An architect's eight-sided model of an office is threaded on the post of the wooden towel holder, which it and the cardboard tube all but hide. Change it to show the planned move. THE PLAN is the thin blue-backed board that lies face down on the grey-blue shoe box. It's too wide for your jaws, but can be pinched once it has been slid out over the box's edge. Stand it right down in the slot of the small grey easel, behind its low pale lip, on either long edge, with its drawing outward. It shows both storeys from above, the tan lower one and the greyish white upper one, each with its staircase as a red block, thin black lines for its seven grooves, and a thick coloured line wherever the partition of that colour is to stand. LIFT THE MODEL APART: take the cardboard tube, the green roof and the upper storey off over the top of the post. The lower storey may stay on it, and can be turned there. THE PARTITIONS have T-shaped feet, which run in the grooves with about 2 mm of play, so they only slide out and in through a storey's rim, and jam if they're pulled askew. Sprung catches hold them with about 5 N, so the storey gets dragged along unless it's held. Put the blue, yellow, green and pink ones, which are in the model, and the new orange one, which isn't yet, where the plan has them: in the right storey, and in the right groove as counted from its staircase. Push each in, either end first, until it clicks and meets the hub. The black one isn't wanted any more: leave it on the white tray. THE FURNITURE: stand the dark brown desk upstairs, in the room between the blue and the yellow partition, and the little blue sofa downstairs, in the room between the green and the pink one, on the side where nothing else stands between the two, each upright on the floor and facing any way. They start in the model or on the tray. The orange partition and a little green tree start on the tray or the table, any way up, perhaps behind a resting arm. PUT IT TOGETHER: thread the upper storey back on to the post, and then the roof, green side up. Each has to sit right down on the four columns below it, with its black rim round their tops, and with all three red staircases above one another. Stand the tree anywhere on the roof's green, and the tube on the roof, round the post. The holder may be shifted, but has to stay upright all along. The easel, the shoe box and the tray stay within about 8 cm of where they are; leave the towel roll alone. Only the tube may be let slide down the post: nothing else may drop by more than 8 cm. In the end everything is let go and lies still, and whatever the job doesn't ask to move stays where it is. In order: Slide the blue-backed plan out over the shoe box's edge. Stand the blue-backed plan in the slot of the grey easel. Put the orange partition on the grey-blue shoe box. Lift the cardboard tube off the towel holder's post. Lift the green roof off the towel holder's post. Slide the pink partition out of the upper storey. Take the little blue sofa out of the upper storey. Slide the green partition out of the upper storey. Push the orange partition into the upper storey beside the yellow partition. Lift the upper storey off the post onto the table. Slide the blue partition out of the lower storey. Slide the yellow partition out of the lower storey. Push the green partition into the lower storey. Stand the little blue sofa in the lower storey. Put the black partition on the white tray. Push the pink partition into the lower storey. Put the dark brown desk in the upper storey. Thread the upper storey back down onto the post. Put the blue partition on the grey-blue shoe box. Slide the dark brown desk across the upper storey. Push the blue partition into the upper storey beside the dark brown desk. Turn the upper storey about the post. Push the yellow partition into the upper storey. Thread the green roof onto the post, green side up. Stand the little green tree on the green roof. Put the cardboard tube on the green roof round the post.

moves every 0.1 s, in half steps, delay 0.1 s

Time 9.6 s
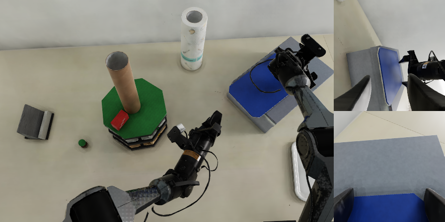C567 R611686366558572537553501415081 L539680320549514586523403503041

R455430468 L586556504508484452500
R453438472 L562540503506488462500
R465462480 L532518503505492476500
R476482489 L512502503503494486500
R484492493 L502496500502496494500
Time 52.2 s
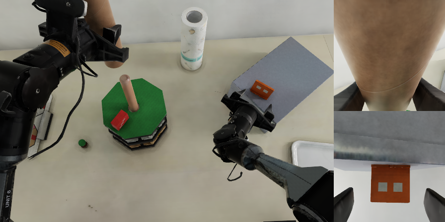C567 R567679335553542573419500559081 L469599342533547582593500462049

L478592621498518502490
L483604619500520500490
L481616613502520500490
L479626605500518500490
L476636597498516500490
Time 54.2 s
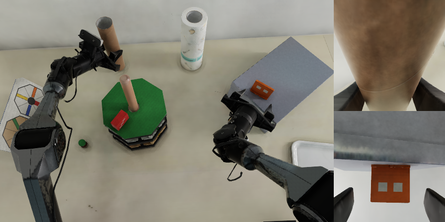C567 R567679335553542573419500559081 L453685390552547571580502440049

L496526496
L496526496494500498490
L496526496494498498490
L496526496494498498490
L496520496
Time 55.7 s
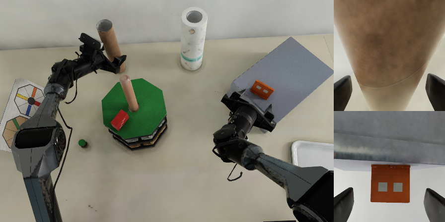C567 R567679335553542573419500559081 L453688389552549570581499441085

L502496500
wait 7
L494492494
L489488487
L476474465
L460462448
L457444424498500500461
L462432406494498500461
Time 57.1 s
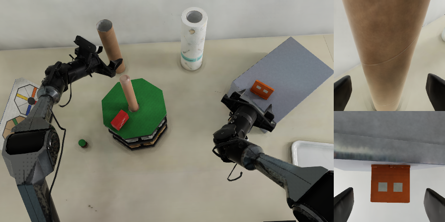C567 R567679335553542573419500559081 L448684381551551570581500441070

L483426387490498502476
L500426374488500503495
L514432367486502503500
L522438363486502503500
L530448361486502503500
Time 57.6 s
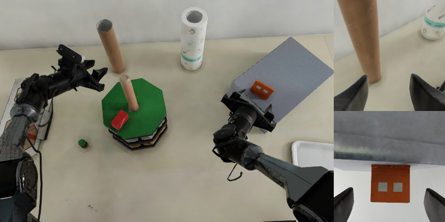C567 R567679335553542573419500559081 L447667356548557567581499442046

L536458360486504505500
L543472356486502507500
L549482354486504507500
L549502356486500507500
L542516360488496509500
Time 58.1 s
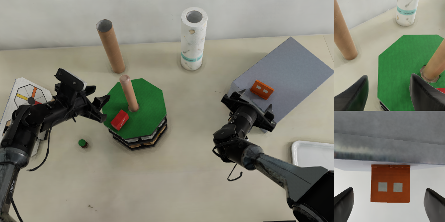C567 R567679335553542573419500559081 L455659326546565561581498441046

L531526391492494508500
L518528421496494506500
L508518460
L503508484
hold
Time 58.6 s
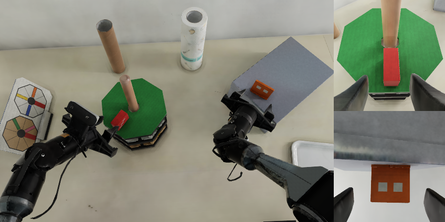C567 R567679335553542573419500559081 L460663310542569559582500442046

hold
hold
hold
hold
hold
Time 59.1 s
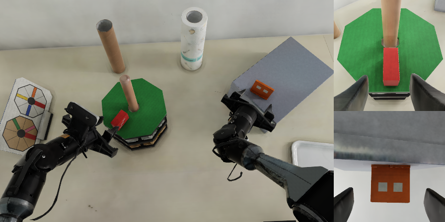C567 R567679335553542573419500559081 L460663310542569560582500443046

hold
hold
L506508506
L512516511
L521530523498502498500
L529542533
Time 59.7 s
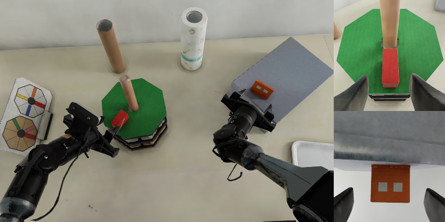C567 R567679335553542573419500559081 L461664312542568560582501443046

L530548537
L530546539
L523536533
L517528527
L507512514500500500460
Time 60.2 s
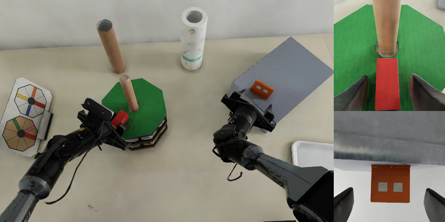C567 R567679335553542573419500559081 L466673317542569559582499442046

L502500506500500500460
L500496504500500498469
L500498504500500498480
L502494504500502500480
L502488504500502498480
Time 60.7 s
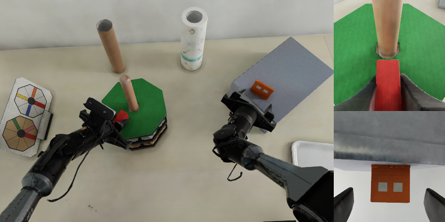C567 R567679335553542573419500559081 L466673318542569559582499442021

L502476502
L502464502
L504444502
L504432502502500500490
L502440500
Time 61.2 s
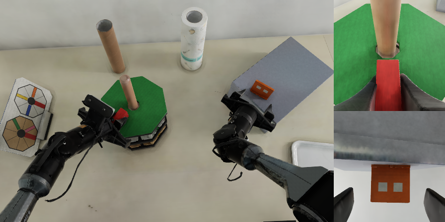C567 R567679335553542573419500559081 L466667318543569559581499442021

L500450500
L502470500
L504482500
L504488500
L504488502
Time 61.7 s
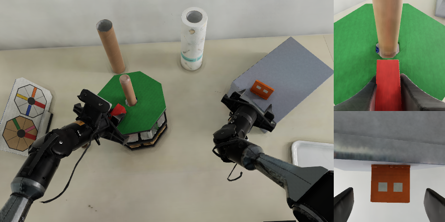C567 R567679335553542573419500559082 L466662318541569559582499443021

L504488502
L504488502
L504490502
L502494502
hold
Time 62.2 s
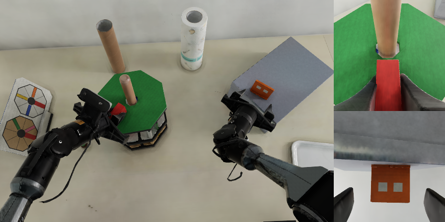C567 R567679335553542573419500559082 L467661318542569559582499442022

hold
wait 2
L500486500
L500474498
L500444496
L502424496
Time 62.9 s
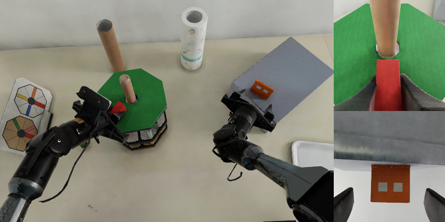C567 R567679335553542573419500559082 L467655318542569559582500442021

L500408494
L500404494
L498404494
L498404494
L498408494
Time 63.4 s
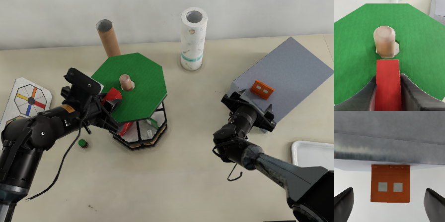C567 R567679335553542573419500559082 L467635318542568560582500442021

L498412496
L498438500
L500462504
L479486515496488502490
L459498526496478502490
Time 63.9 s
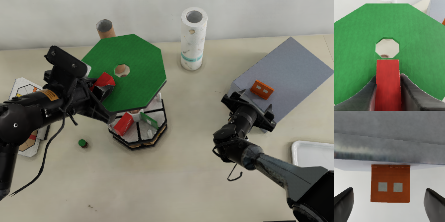C567 R567679335553542573419500559082 L467618317542567561582501443022

L418504546498456500490
L387508561498438500490
L372530576498428498490
L372550586498424496490
L384584589498430496490
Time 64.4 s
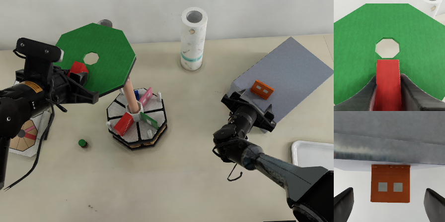C567 R567679335553542573419500559082 L447620326516568572598500478022

L398614585498438496490
L416636576498452498490
L431646569500460500490
L447652558500472502490
L456656550502482502490
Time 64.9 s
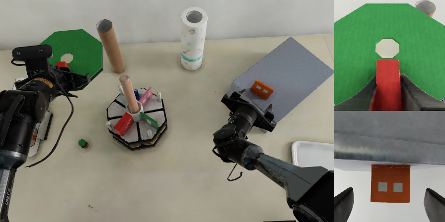C567 R567679335553542573419500559082 L431646340491569571599499513022

L466662538502494504490
L475664531504504504490
L483666521504518502490
L491666514502530498490
L486630509504534500490
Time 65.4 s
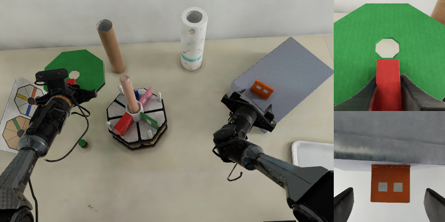C567 R567679335553542573419500559082 L426679345492569572600501510022

L492594502500536498490
L490590496500544494490
L482590491498548496490
L470594489496548498490
L477584487496532500490
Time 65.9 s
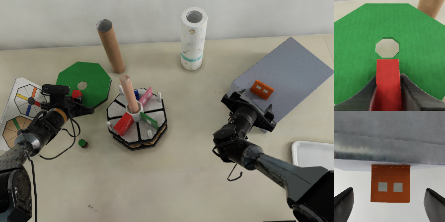C567 R567679335553542573419500559082 L421698345513568572598500482022

L488570493498520500490
L498546498500510500490
L502530500
L502516500
L502510500
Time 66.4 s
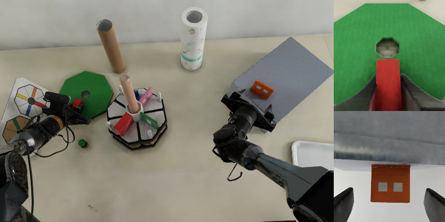C567 R567679335553542573419500559082 L419707344519569570596501473022

L502508500
L500508500
L500506500
L498506498
L498504498
